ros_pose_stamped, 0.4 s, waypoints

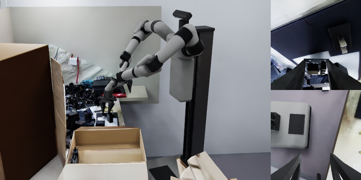R 292 -176 97, -6 51 -86, 100 7 -3, 45. L 476 -32 35, 22 29 -93, -80 60 -1, 34. Camera 910 1701 831, -32 -88 -34, -94 34 0
right_pose: {position: {x: 0.2922, y: -0.1761, z: 0.0967}, orientation: {x: -0.660, y: -0.702, z: -0.172, w: 0.205}}
right_gripper: {position: 0.0450}
left_pose: {position: {x: 0.4757, y: -0.0317, z: 0.0354}, orientation: {x: -0.441, y: 0.878, z: 0.080, w: 0.167}}
left_gripper: {position: 0.0340}

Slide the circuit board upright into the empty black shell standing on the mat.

right_pose: {position: {x: 0.3191, y: -0.1552, z: 0.0952}, orientation: {x: -0.648, y: -0.696, z: -0.204, w: 0.233}}
right_gripper: {position: 0.0456}
left_pose: {position: {x: 0.4795, y: -0.0208, z: 0.1108}, orientation: {x: -0.572, y: 0.818, z: 0.027, w: 0.057}}
left_gripper: {position: 0.0238}
